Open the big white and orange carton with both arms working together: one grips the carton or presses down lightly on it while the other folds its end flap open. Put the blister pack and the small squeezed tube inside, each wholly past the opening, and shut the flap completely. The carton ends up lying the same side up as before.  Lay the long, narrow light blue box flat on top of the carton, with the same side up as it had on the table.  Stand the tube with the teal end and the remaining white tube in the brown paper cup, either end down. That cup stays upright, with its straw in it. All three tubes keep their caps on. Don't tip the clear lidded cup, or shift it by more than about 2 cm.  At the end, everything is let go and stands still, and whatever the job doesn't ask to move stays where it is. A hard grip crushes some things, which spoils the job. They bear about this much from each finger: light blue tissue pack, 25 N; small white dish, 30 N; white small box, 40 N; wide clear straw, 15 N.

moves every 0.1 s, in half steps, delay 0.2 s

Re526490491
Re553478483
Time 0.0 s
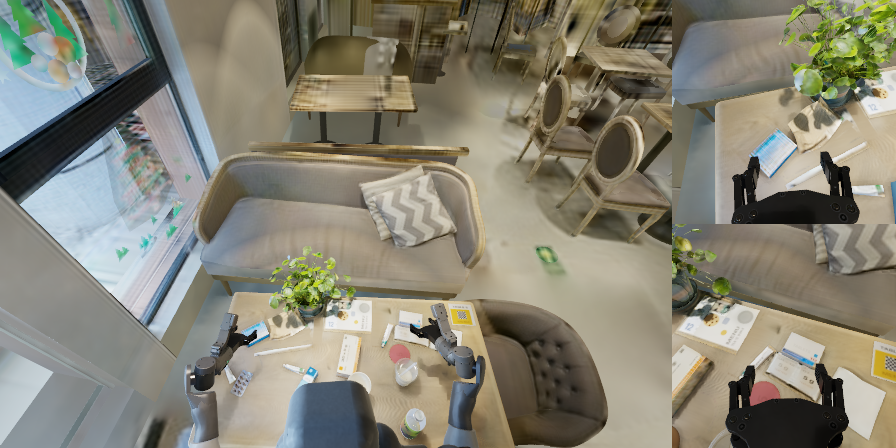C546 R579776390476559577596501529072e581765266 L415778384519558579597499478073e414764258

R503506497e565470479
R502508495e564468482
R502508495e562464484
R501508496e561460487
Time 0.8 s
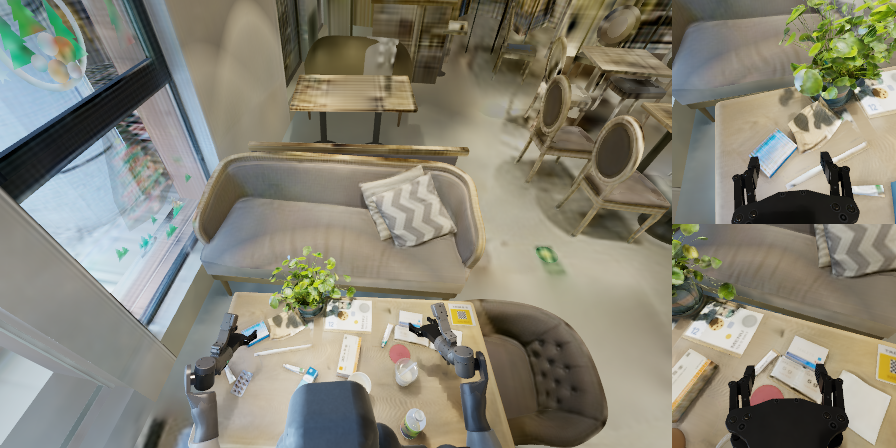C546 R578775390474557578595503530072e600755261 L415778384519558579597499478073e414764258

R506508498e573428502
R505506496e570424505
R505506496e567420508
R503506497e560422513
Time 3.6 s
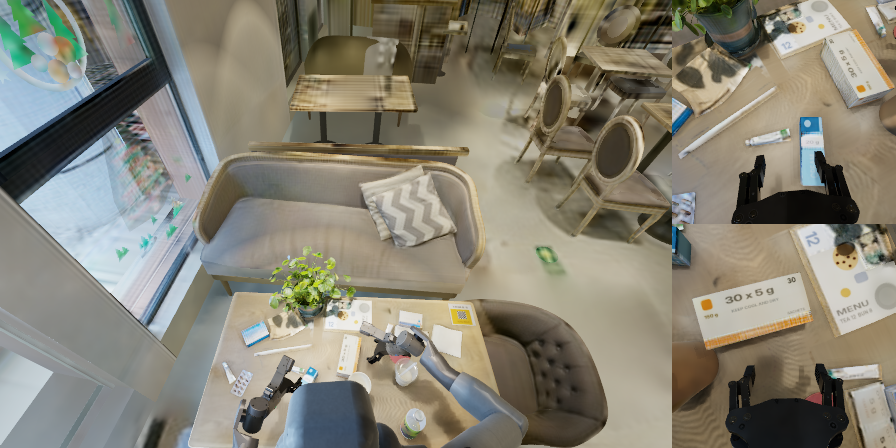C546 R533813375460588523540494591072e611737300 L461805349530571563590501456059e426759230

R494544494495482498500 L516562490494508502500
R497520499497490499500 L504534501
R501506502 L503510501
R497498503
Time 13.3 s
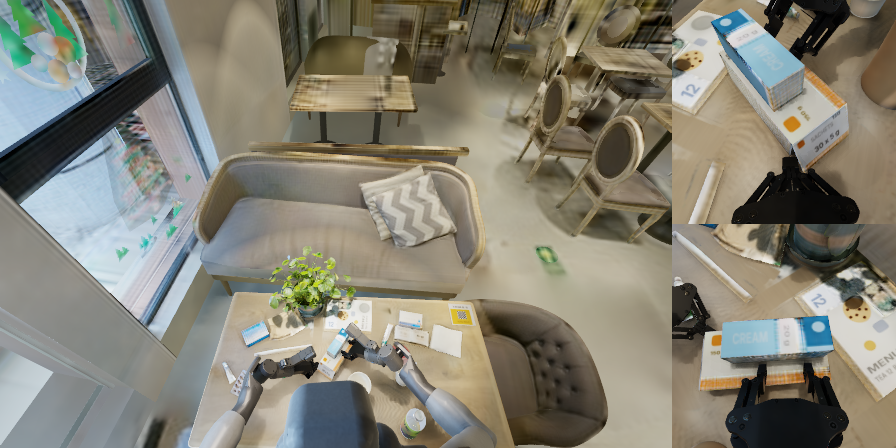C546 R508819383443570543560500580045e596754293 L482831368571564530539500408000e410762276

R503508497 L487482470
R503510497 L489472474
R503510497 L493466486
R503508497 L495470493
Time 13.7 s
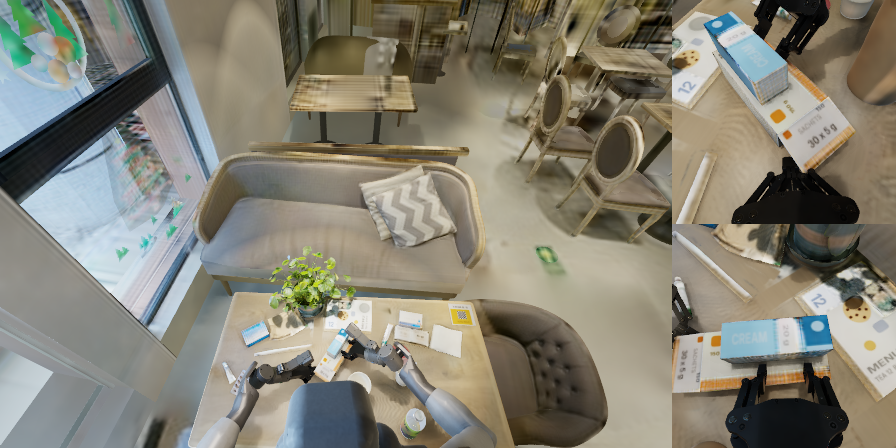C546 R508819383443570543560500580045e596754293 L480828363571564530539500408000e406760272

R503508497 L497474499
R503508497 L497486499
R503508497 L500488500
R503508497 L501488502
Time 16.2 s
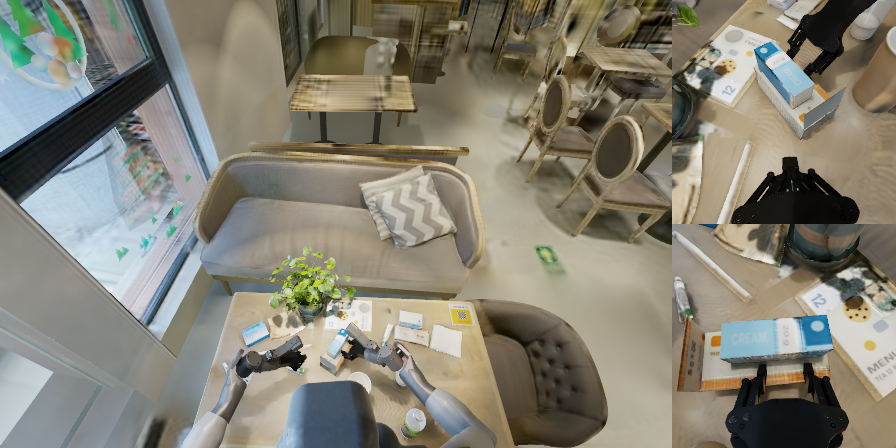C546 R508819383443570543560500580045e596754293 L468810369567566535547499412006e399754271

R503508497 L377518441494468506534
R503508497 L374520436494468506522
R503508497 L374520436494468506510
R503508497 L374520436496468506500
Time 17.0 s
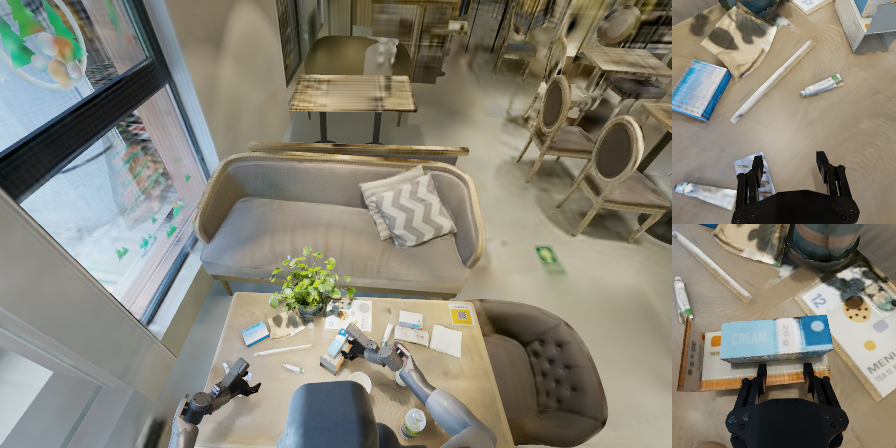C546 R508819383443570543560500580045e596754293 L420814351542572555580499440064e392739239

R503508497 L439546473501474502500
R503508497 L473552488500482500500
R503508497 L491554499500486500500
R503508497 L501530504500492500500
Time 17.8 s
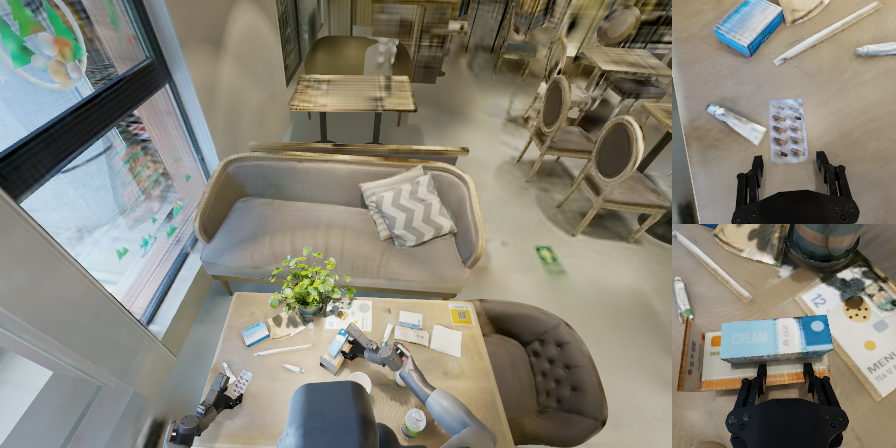C546 R508819383443570543560500580045e596754293 L400826343525573564593500464064e399742230

R503508497
R503508497
R503508497
R503508497
R503508497 L501504502
R503508497 L503508508
R503508497 L501510510
R503508497 L500506506
R503508497 L500506506
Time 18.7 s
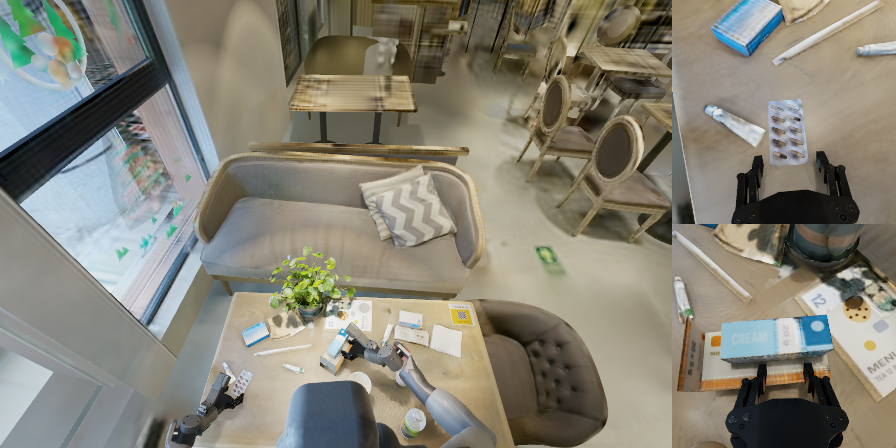C546 R508819383443570543560500580045e596754293 L401827344524573563593500464064e400743231

R503508497 L503508508
R503508497 L503508509
R503508497 L503506508
R503508497 L499508504
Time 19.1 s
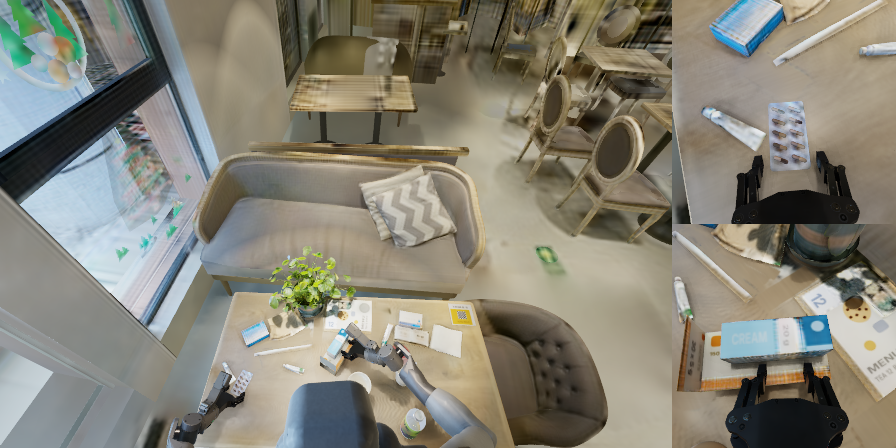C546 R508819383443570543560500580045e596754293 L401829345524573563593500464064e400744232

R503508497 L498510501
R503508497 L500512500
R503508497 L500512500
R503508497 L500512500
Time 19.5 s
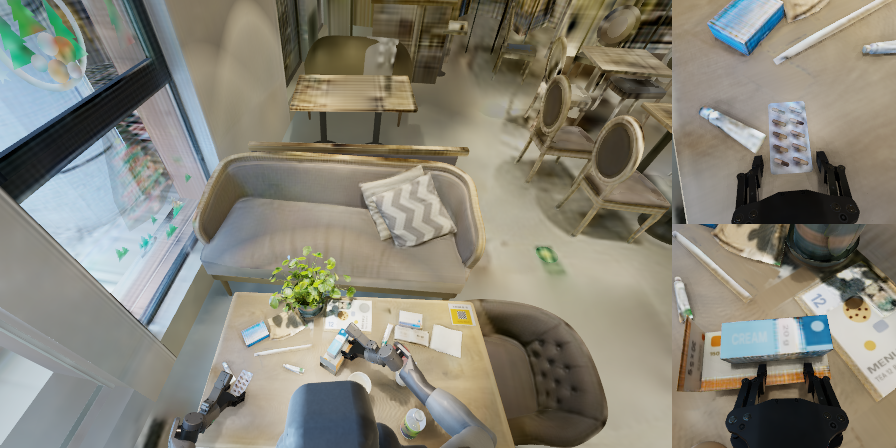C546 R508819383443570543560500580045e596754293 L401831346524574563593500464064e400745233

R503508497 L500500500
R503508497 L500500500
R503508497
R503508497
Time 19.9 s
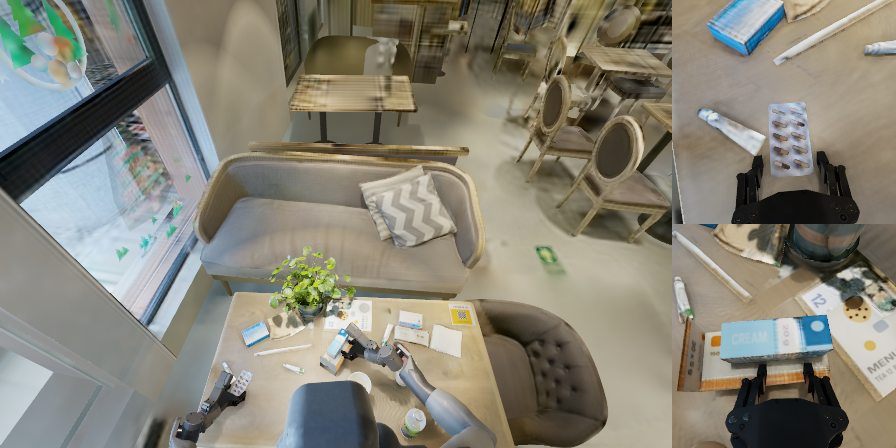C546 R508819383443570543560500580045e596754293 L402832346524573564593500464064e400746234

R503508497 L500500500500500500495
R503508497 L500500500500500500495
R503508497 L499500498500500500490
R503508497 L499500498500500500490
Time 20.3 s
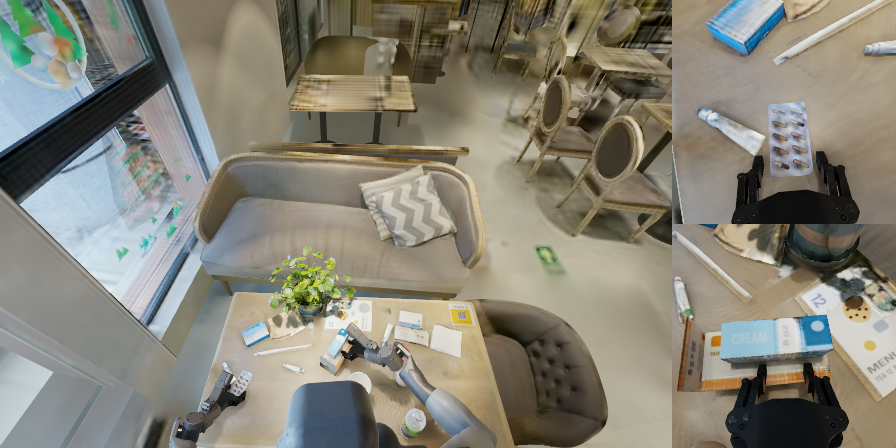C546 R508819383443570543560500580045e596754293 L402832346524573564593500464062e400746234

R503508497 L499500498500500500490
R503508497 L499500498500500500490
R503508497 L499500498500500500490
R503508497 L499500498500500500490
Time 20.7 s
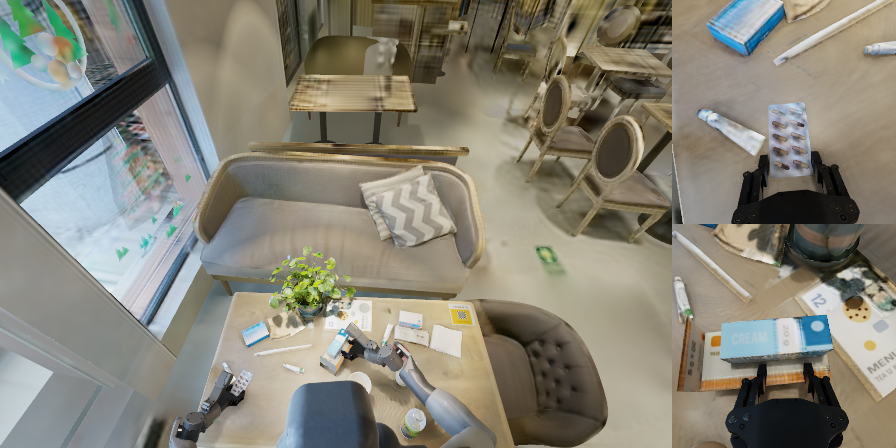C546 R508819383443570543560500580045e596754293 L402831346525573564593500464049e400746234

R503508497 L500500500500500500491
R503508497 L500500500500500500492
R503508497 L500500500500500500495
R503508497 L503466501500500500505
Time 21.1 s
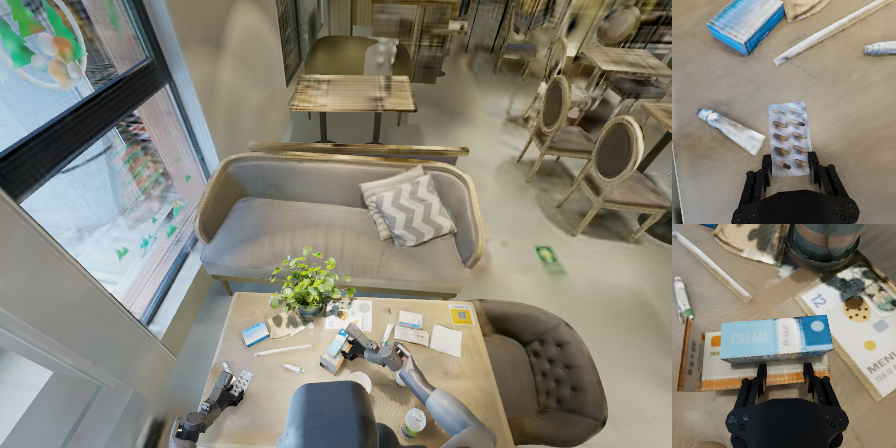C546 R508819383443570543560500580045e596754293 L402831346525573564593500464044e400745234

R503508497 L506432500
R503508497 L540426505502504499500
R503508497 L572440504502506499500
R503508497 L608460506502508499500
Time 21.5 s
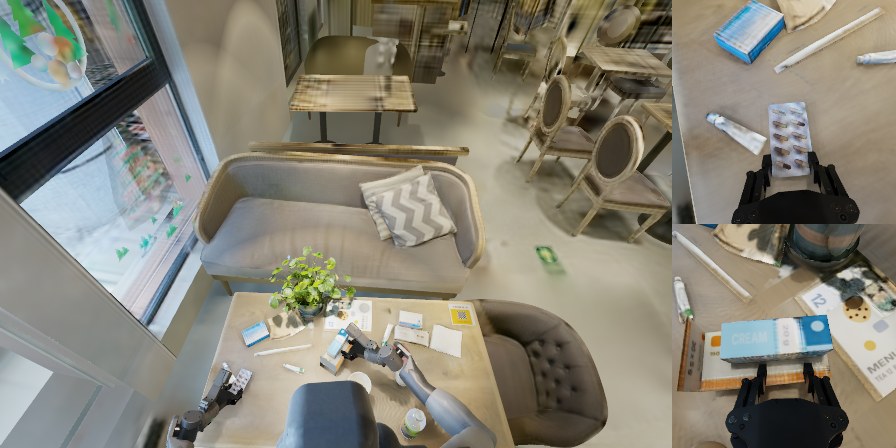C546 R508819383443570543560500580045e596754293 L403824346524574563593500464044e400744231

R503508497 L629474505502510499500
R503508497 L643484502501512497500
R503508497 L641486503503510497500
R503508497 L644492498503510497500
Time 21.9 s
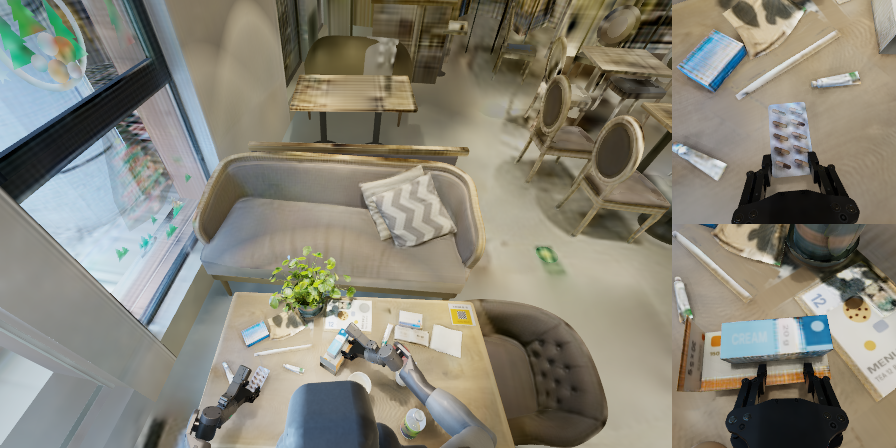C546 R508819383443570543560500580045e596754293 L424818346527574561591501459044e403745229

R503508497 L644498494501510497500
R503508497 L643504492501512497500
R503508497 L642506492502512495500
R503508497 L626528498501510496500
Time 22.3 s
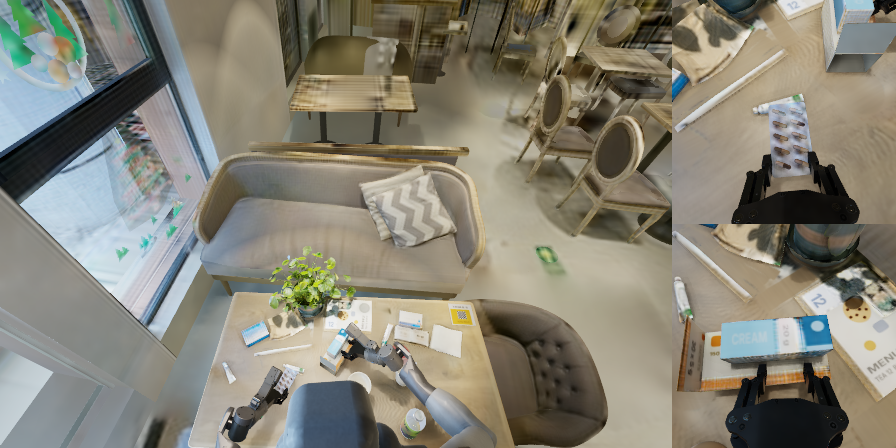C546 R508819383443570543560500580045e596754293 L451818344531574560588501453044e410751230

R503508497 L613550502501510497500
R503508497 L579550506501508497500
R503508497 L553536507
R503508497 L522516507
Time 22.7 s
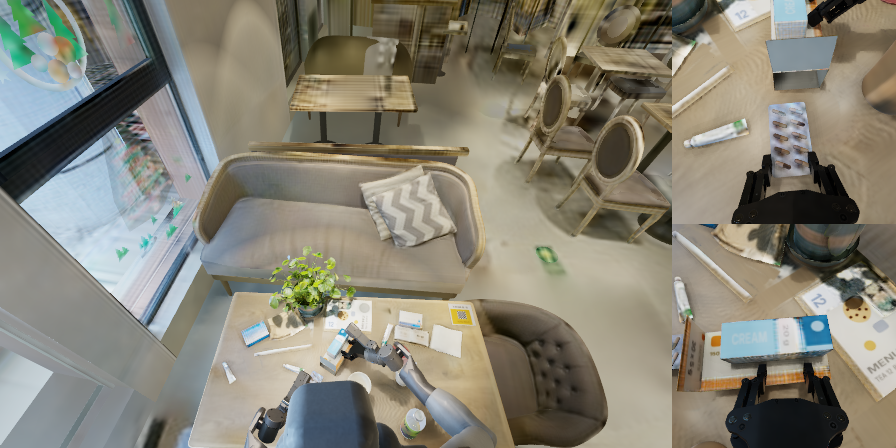C546 R508819383443570543560500580045e596754293 L474825343536573558585500447044e418758234

R503508497 L510502505
R503508497 L502496506
R503508497 L502496506
R503508497 L502496506
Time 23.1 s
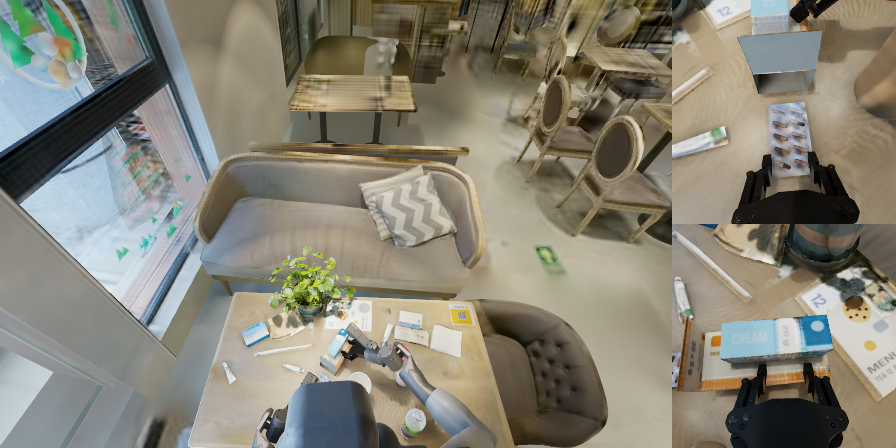C546 R508819383443570543560500580045e596754293 L478829343537573557584500446044e420760236

R503508497 L502496506
R503508497 L503498503
R503508497
R503508497
R503508497
R503508497
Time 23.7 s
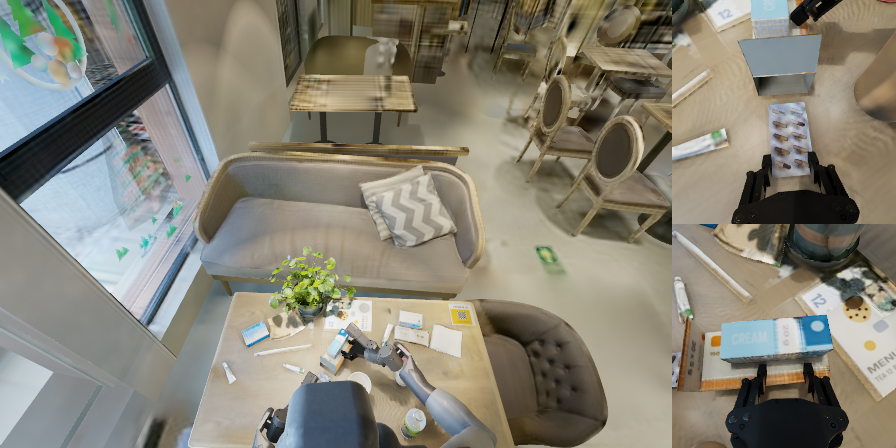C546 R508819383443570543560500580045e596754293 L479829344537573558584500446044e421761237

R503508497 L510498518498498501500
R503508497 L521498535498494501500
R503508497 L529496547
R503508497 L532500548
R503508497 L531502551
R503508497 L531502551
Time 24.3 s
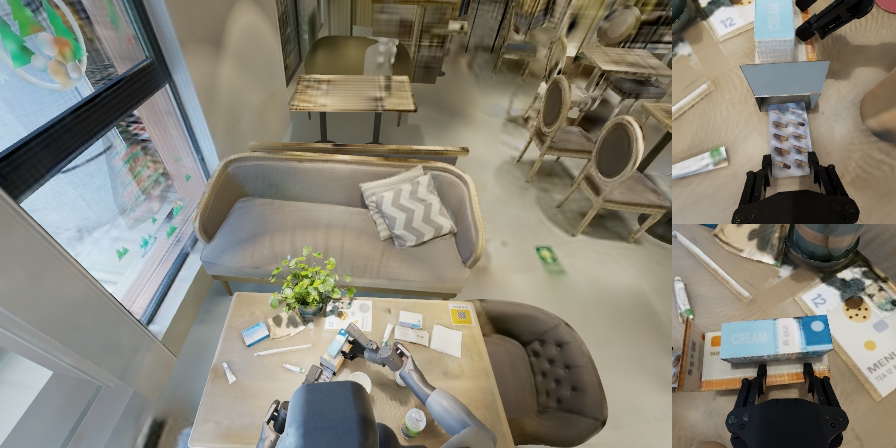C546 R508819383443570543560500580045e596754293 L483829351535573558586500448044e426765242

R503508497 L526502544
R503508497 L522500537
R503508497 L514500521500500500514
R503508497 L505500509500500500514
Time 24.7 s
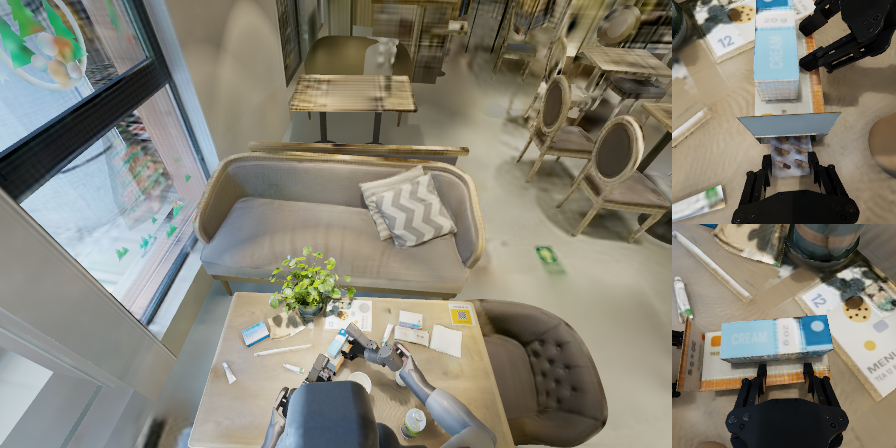C546 R508819383443570543560500580045e596754293 L489829360535573558586500448044e431769251

R503508497 L501502502500500500510
R503508497
R503508497
R503508497
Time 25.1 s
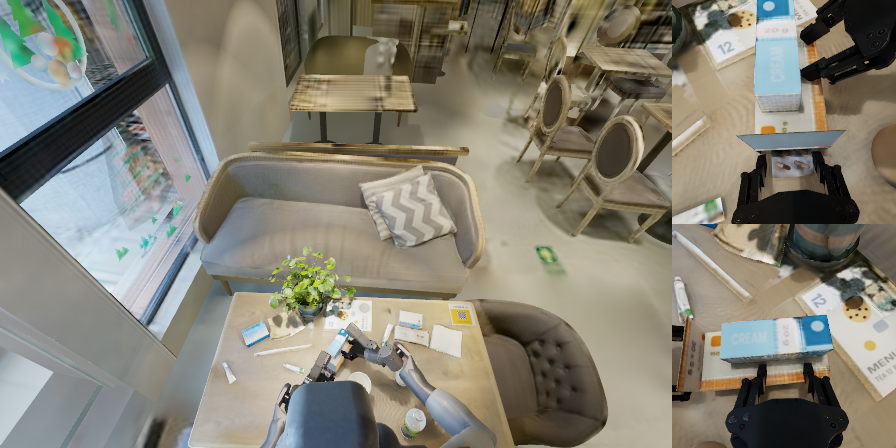C546 R508819383443570543560500580045e596754293 L490829362535573558586500448056e432769253

R503508497
R503508497
R503508497
R503508497
R503508497 L490482482
R503508497 L477462466
R503508497 L457450469496490501500
R503508497 L445444483492482503500
R503508497 L416440498492468503482
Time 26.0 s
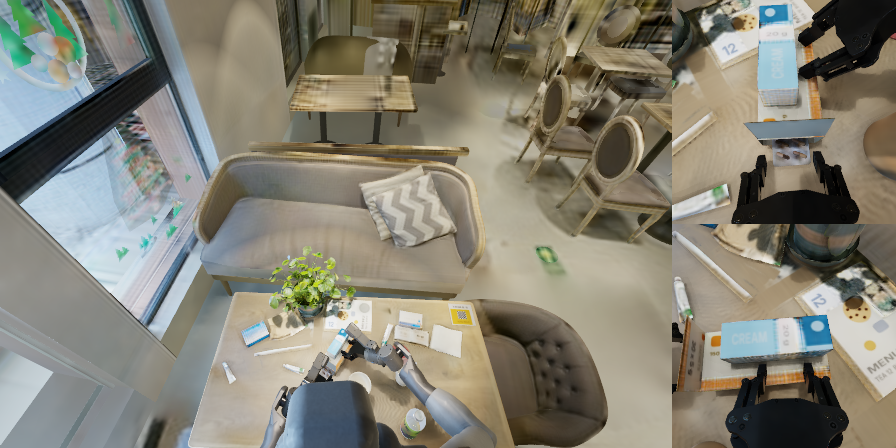C546 R508819383443570543560500580045e596754293 L487824359535573559586500449056e430768249

R503508497 L392440502492458501482
R503508497 L374468498492454501488
R503508497 L365492495494454502500
R503508497 L360508488494454502500
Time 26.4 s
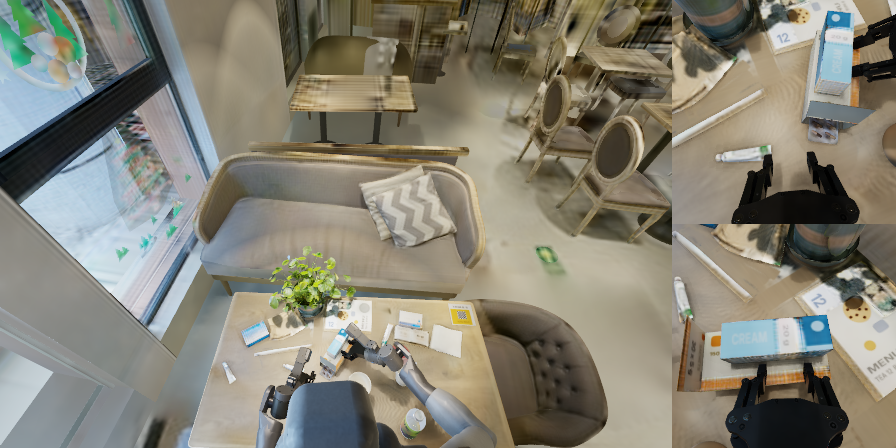C546 R508819383443570543560500580045e596754293 L469813358519577561596499471041e435767243

R503508497 L360508488494454502500
R503508497 L358508489496454501500
R503508497 L359506491501454502500e515500501
R503508497 L358506489503454503500e508502504
